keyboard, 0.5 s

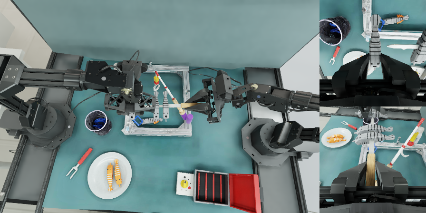R 103 591 234, -92 40 -5, -6 -1 100, 15. L -93 580 206, -9 100 0, 100 9 -1, 20. Camera 802, 1 93 36, 100 -1 0

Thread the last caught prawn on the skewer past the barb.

R> a1 r1 s1 k1 q1 x15 L> x14
